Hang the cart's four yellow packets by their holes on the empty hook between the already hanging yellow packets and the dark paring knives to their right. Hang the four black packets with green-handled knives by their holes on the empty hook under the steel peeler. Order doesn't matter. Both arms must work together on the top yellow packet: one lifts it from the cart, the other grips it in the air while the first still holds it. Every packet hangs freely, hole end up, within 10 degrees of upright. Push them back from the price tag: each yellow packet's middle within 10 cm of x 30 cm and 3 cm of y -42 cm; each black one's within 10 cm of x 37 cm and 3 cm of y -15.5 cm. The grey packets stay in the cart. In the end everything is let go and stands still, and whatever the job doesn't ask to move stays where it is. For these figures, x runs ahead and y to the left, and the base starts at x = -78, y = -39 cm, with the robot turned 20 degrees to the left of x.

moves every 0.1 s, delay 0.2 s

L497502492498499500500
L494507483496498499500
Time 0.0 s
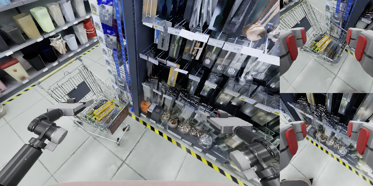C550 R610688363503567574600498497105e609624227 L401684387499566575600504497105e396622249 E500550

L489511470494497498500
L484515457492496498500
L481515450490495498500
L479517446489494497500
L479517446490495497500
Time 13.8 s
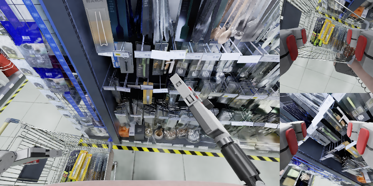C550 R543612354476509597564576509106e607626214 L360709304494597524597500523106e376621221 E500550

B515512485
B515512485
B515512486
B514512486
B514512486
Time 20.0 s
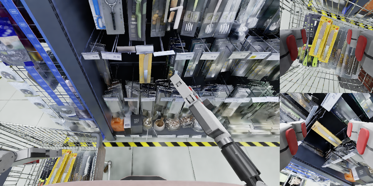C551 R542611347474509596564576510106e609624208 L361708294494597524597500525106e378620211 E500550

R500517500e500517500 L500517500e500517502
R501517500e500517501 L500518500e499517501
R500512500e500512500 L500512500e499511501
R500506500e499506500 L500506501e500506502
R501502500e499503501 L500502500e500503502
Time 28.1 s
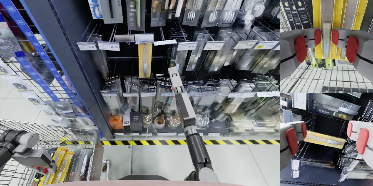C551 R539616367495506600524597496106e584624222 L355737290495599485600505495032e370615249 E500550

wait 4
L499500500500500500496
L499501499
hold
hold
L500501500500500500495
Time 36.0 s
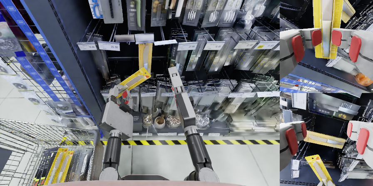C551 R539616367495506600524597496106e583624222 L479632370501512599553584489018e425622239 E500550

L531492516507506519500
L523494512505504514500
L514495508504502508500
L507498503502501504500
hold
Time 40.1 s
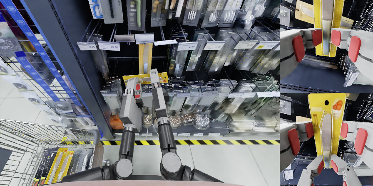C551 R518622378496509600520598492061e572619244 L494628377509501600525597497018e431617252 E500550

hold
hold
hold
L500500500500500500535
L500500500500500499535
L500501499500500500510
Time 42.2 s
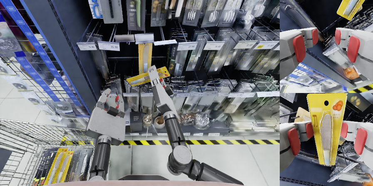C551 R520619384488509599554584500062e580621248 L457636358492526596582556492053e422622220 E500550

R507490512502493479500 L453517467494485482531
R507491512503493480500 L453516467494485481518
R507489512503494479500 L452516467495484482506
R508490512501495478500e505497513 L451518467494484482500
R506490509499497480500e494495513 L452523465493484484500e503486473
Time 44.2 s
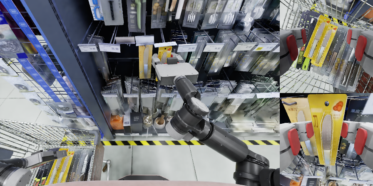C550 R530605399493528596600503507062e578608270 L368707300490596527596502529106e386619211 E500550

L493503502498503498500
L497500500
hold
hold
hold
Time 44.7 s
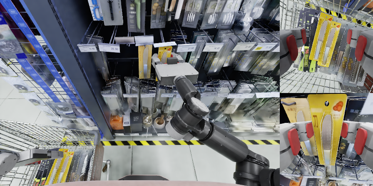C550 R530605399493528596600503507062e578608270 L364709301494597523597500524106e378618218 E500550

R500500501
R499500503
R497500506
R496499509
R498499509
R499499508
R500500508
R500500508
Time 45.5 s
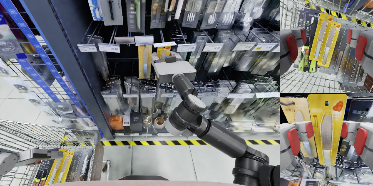C550 R529605403493528596600502507062e578606272 L364709301494597523597500524106e378618218 E500550

R500500505e504495508
R500500503e505496507
hold
hold
hold
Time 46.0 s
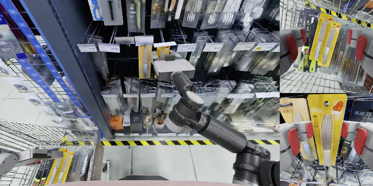C550 R529605406493528596600503507062e579604275 L364709301494597523597500524106e378618218 E500550

hold
R500500501499499500500
R500501503
R500502506
R500504508498498500500
R500504509499498500500
R500502509
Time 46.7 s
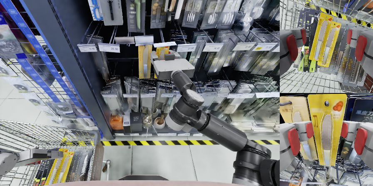C550 R528607408491530595600503508062e579604276 L364709301494597523597500524106e378618218 E500550

R501502505501500500535
R501500502501500500535
R500501500500499500510
hold
hold
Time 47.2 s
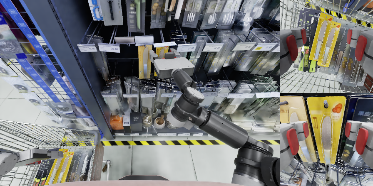C550 R528607411490528595600503509095e580603277 L364709301494597523597500524106e378618218 E500550

hold
hold
hold
hold
hold
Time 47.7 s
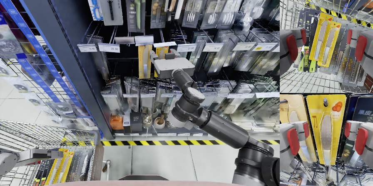C550 R528607411490528595599503510094e581604276 L364709301494597523597500524106e378618218 E500550

hold
R500495492504501500500
R501491483508502499500
R501492478509502499500
R501491476510503499500
R500496486508502499460
R499501497505501500460e497506488
R500502503503501500481e493503492
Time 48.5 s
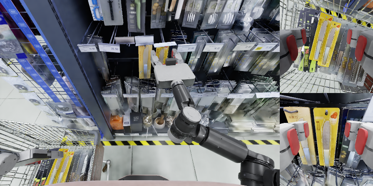C550 R529602401494512599600501506059e582610270 L364709301494597523597500524106e378618218 E500550

R500503505501500500485
R500501511501500500512
R500501516
R501501520501501500500
R501500523502501500500
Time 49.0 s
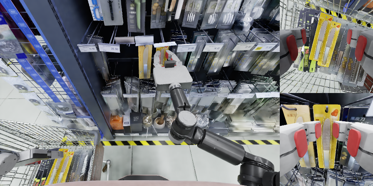C550 R529604406495509599600500505036e582609270 L364709301494597523597500524106e378618218 E500550

R500501525503501499500
R500501525
R500500524502500499500
R500500524503501500500
R501501521
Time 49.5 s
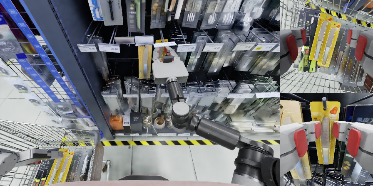C550 R529605419496505600600500504037e580601278 L364709301494597523597500524106e378618218 E500550

R501500519501500499500
R500499513
R500499508501500499500
R499499504
hold
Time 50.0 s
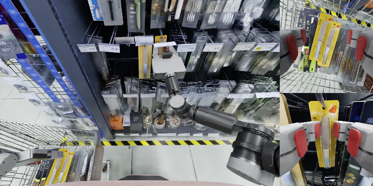C550 R530606427497502600600500503037e578592285 L364709301494597523597500524106e378618218 E500550

hold
hold
hold
hold
hold
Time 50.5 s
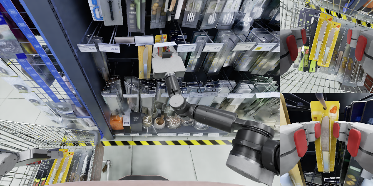C550 R530605428497502600600499503037e577591286 L364709301494597523597500524106e378618218 E500550

hold
hold
hold
hold
hold
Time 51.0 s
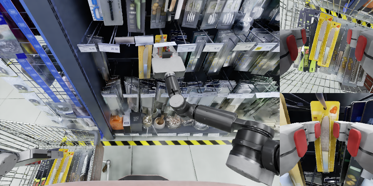C550 R530605428497502600600499503036e577591286 L364709301494597523597500524106e378618218 E500550

hold
hold
hold
hold
hold
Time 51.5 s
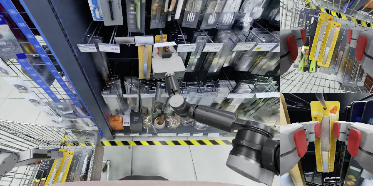C550 R530605428497502600600499503037e577591286 L364709301494597523597500524106e378618218 E500550

hold
hold
hold
hold
hold
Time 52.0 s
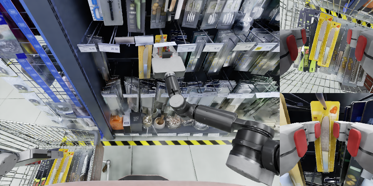C550 R530605428497502600600499503037e577591286 L364709301494597523597500524106e378618218 E500550

hold
hold
hold
hold
hold
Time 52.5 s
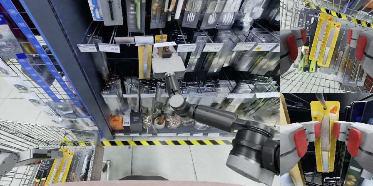C550 R530605428497502600600499503036e577591286 L364709301494597523597500524106e378618218 E500550

hold
hold
hold
hold
hold
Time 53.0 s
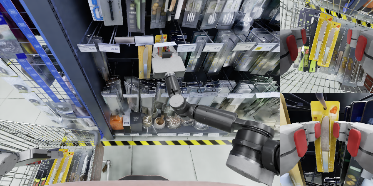C550 R530605428497502600600499503036e577591286 L364709301494597523597500524106e378618218 E500550

hold
hold
hold
hold
hold
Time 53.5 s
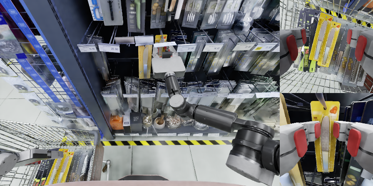C550 R530605428497502600600499503036e577591286 L364709301494597523597500524106e378618218 E500550

hold
hold
hold
hold
hold
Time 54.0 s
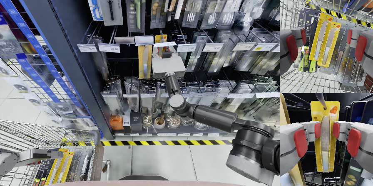C550 R530605428497502600600499503036e577591286 L364709301494597523597500524106e378618218 E500550

hold
hold
hold
hold
hold
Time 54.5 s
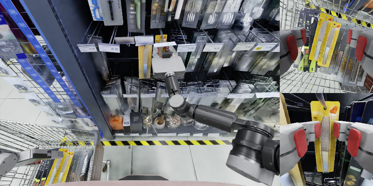C550 R530605428497502600600499503036e577591286 L364709301494597523597500524106e378618218 E500550

hold
hold
hold
hold
hold
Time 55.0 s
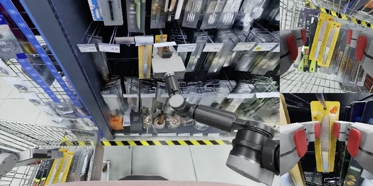C550 R530605428497502600600499503036e577591286 L364709301494597523597500524106e378618218 E500550

hold
hold
hold
hold
hold
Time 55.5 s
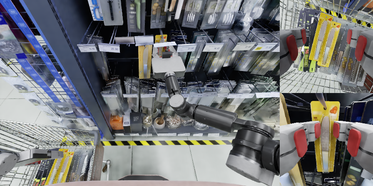C550 R530605428497502600600499503036e577591286 L364709301494597523597500524106e378618218 E500550

hold
hold
hold
hold
hold
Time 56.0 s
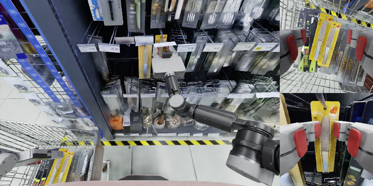C550 R530605428497502600600499503036e577591286 L364709301494597523597500524106e378618218 E500550

hold
hold
hold
hold
hold
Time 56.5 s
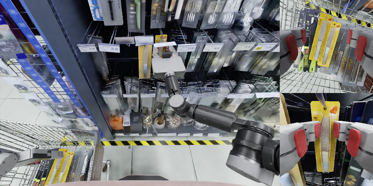C550 R530605428497502600600499503035e577591286 L364709301494597523597500524106e378618218 E500550

hold
hold
hold
hold
hold
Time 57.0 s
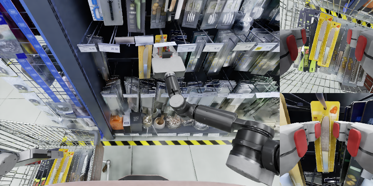C550 R530605428497502600600499503035e577591286 L364709301494597523597500524106e378618218 E500550

hold
hold
hold
hold
hold
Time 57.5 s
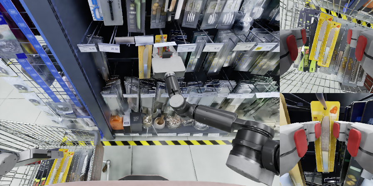C550 R530605428497502600600499503036e577591286 L364709301494597523597500524106e378618218 E500550

hold
hold
hold
hold
hold
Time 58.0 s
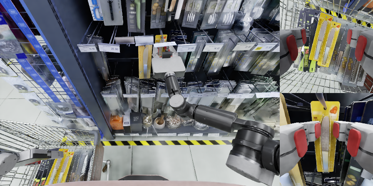C550 R530605428497502600600499503035e577591286 L364709301494597523597500524106e378618218 E500550

hold
hold
hold
R500500492 L500500499500500500460
R501501485 L499501498499501501460
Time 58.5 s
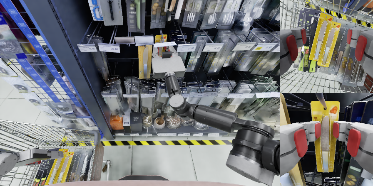C550 R530605428497502600600499503035e577592285 L364709301494597523597500524106e378618218 E500550

R502504470500499500500 L499503497498501501474
R502505457 L500504496498501500477
R501507450500498501500 L500506495497502501511
R501507447 L499508494496503502500
R501507447499498501500 L499509493495504502500
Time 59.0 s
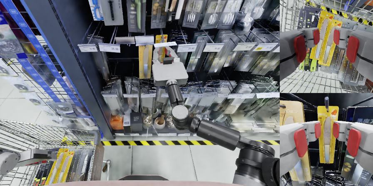C550 R529605410495501600600499505035e583607272 L364711300494598520597502522039e377618220 E500550

R501506447 L499510492494504502500e501502513
R504507454499499508500e501522451 L499511492494504502505e502502513
R504510462498499514500e497518450 L499511492494505502500
R508509475497501518540 L498511492493505502500
R507507486497501521540 L498511492493504502500
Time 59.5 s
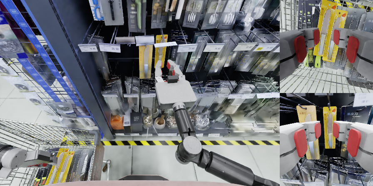C550 R529608384491501600599510509035e588620253 L363717294491599510599508515041e378618224 E500550

R506506489498501521540 L499511492494504502500
R506504490498502521531e495502480 L499511491494505502500
R505506489498502521511e493502477 L498514491494505502500
R506507489497501521500 L498518491494504502500
R506506490497501521500 L498517493496503501500
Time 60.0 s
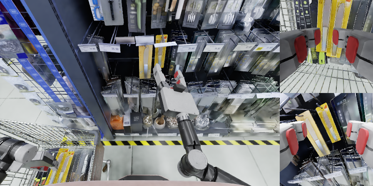C550 R533611377494502600586550504106e587623240 L362724290487599498599513504040e376619231 E500550

R506504490498502521500 L498515495497502501500
R506505490498501521500 L498514496
R506505489498501521500e499500481 L498514498
R506505489498501521500e496500480 L498512498499500500505
R507506490497502521500 L499510498
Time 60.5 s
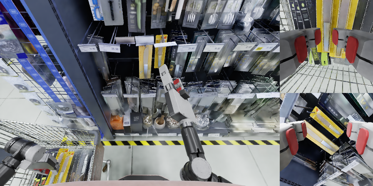C550 R536613372495503600562579501106e587624233 L360732287485599494599515500036e376619235 E500550

R506505490497501519500 L499508500
R506505490498501518500 L499506499
R504503493499501513500 L500504500
R502502495499500508500 L500502499
R501501497499500504500e496498492 L500501499500501500505
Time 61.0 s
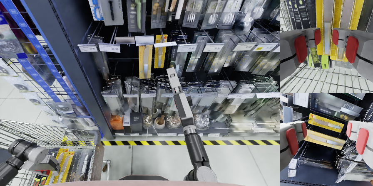C550 R539616367495505600528596496106e588624226 L359737287484599493599516500036e376619236 E500550

Re495498494 L500500500500501500505
hold
hold
hold
hold
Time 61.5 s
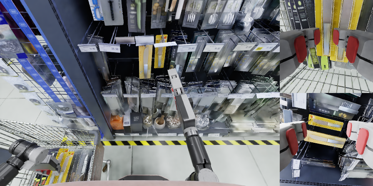C550 R539617366495506600523597496106e587624224 L359737287485599493599515499036e376619236 E500550

hold
hold
hold
hold
hold
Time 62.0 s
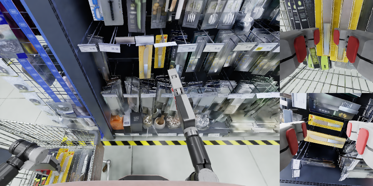C550 R539616366495506600523597496106e587624224 L359737287485599493599515499041e376619236 E500550

hold
hold
L500501500
L500502500
L501502500
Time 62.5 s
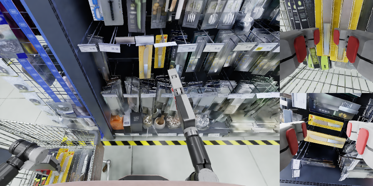C550 R539616366495506600523597496106e587624224 L359737287485599493599515499041e376619236 E500550

L500502500500500501500
L500503500
L500503500500500501505
L500502500
L501502500
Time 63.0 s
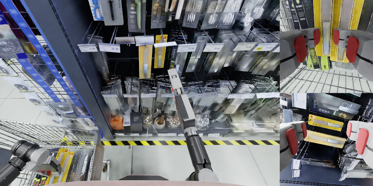C550 R539616366495506600523597496106e587624224 L359739286484598493599516498041e377619236 E500550

L500502500
L500502500
L500502500
L500502499
L500500500
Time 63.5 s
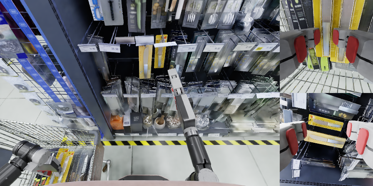C550 R539617366495506600523597496106e587624224 L359740287483598493599517498039e377619237 E500550

L500500500
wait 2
L500501500500500502500
L500502500500500504500
L501502500
L500502500
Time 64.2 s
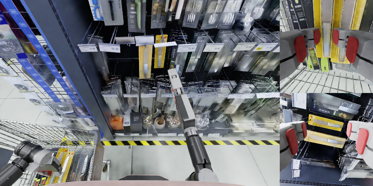C550 R539617366495506600523597496106e587624224 L359740287481598493598519499039e378619237 E500550

hold
L500501500500500500495
L500502500500500500495
hold
L499501500
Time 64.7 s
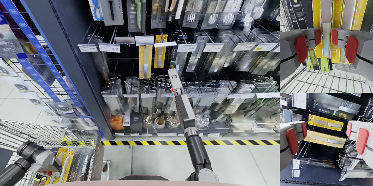C550 R539617366495506600523597496106e587624224 L359741287480598493598520498033e379620237 E500550

hold
L499501500
hold
hold
hold
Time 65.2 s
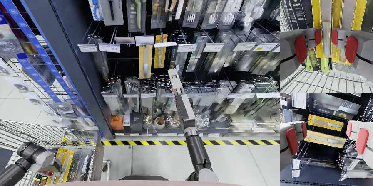C550 R539617366495506600523597496106e587624224 L359742286480598493598520499032e379620237 E500550

hold
L501500501501498501505
L501500501501496501505
L501501500
L500501500
L500501500
L500501500
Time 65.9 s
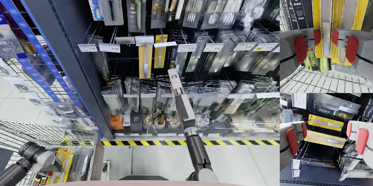C550 R539617366495506600523597496106e587624224 L359742287480598493598520501035e379620237 E500550

L500501500
hold
hold
hold
hold
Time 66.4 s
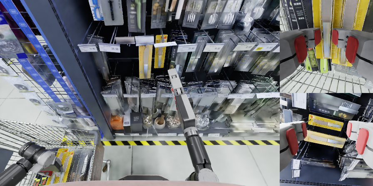C550 R539617366495506600523597496106e587624224 L359743287479598493598521502034e380620237 E500550

hold
L500500500500500500493
L500500500500500500493
hold
L500501500
L500501500500500500495
L499500500500500500495
L500500500500500500506
